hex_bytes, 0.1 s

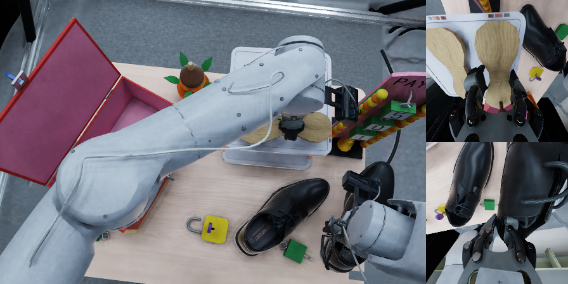R 271 795 -14, 0 100 -1, 92 0 -40, 7. L 168 725 218, 17 99 -1, -8 0 -100, 48. Camera 943, 0 97 24, 100 0 0

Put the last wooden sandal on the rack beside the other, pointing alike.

800800800800800800FFF8027F781E800800800CB4
